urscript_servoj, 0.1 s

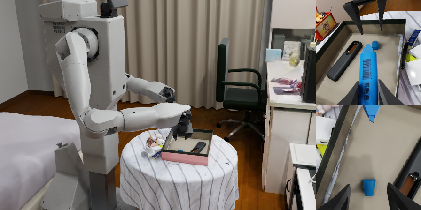R joints -37 -37 57 92 8 -15 78, 504 -38 92, -22 45 -86, 90 44 0, 48. L joints -17 33 -12 -117 -1 12 41, 433 110 124, 47 -77 -44, -88 -41 -23, 23. Camera 981 -1647 888, -33 88 -34, 94 35 0
servoj([-0.6519, -0.6375, 0.9949, 1.6066, 0.1455, -0.2541, 1.3665]) # right
rq_move(118) # right
servoj([-0.2925, 0.5797, -0.2063, -2.0374, -0.0174, 0.2072, 0.7235]) # left
rq_move(189) # left

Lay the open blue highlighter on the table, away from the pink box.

servoj([-0.6554, -0.6496, 0.9524, 1.6578, 0.0847, -0.2871, 1.3873]) # right
rq_move(113) # right
servoj([-0.2436, 0.5542, -0.2559, -2.0183, -0.0367, 0.2205, 0.7181]) # left
rq_move(255) # left
